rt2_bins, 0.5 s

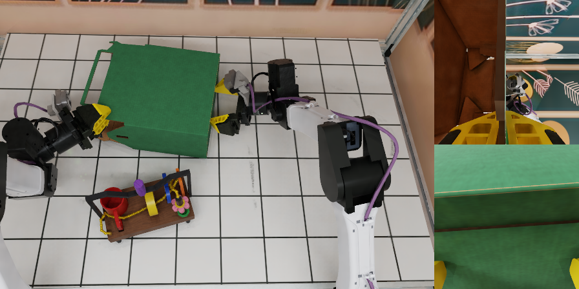R 500 -54 62, 16 94 -32, 98 -18 -4, 92. L 442 201 124, 60 -80 0, 0 0 100, 3. Camera 1 -4 859, 44 -5 -90, -3 -100 5

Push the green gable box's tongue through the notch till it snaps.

0 129 132 127 127 128 127 0 128 128 128 128 128 128 255
